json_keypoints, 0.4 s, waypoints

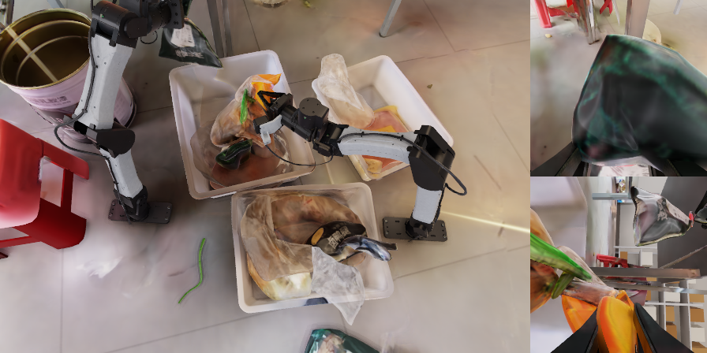R 292 66 264, 62 78 -7, 3 6 100, 21. L 422 302 443, 85 -9 -51, -8 -100 5, 43. Camera -282 28 1020, 39 2 -92, 6 -100 1
{"right": {"points": [217.3, -27.7, 272.3, 291.0, 65.0, 243.7, 292.2, 67.5, 285.0]}, "left": {"points": [319.0, 313.6, 504.3, 419.0, 270.9, 444.5, 424.2, 333.7, 441.6]}}

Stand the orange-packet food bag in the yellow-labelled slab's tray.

{"right": {"points": [220.7, -24.0, 285.7, 294.6, 69.6, 268.4, 295.3, 70.6, 288.4]}, "left": {"points": [285.1, 362.1, 544.0, 393.4, 329.9, 495.9, 395.8, 382.1, 494.6]}}
